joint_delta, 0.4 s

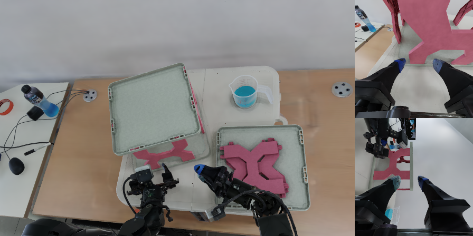R joints 1 30 -27 73 -60 -29 51, 256 -28 184, 39 92 1, -1 0 100, 40. L joints 6 0 17 60 -23 29 -20, 300 152 48, 86 29 -41, 31 -95 -1, 66. Camera -3 -203 993, 44 27 -86, 14 -96 -23

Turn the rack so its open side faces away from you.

R500500500500500500500501 L466494508453470492484497
